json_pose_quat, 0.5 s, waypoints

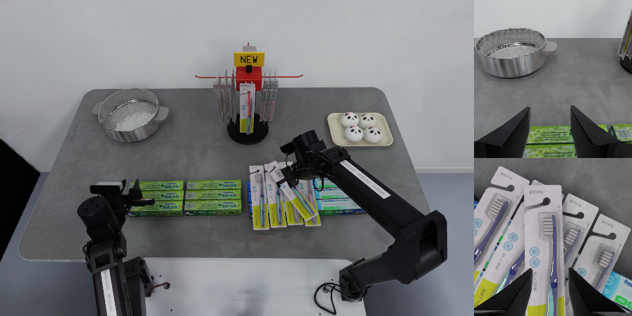R 309 -147 138, 37 19 -91, 49 -87 2, 30. L 236 329 208, 94 0 -35, 1 -100 0, 33. Camera -153 3 918, 56 3 -83, 2 -100 -2
{"right": {"position": [0.309, -0.147, 0.138], "rotation": [0.047, -0.944, -0.251, -0.208], "gripper": 0.030}, "left": {"position": [0.236, 0.329, 0.208], "rotation": [0.000, -0.820, -0.003, -0.572], "gripper": 0.033}}

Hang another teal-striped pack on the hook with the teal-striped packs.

{"right": {"position": [0.301, -0.153, 0.120], "rotation": [0.052, -0.948, -0.268, -0.163], "gripper": 0.029}, "left": {"position": [0.237, 0.329, 0.207], "gripper": 0.034}}
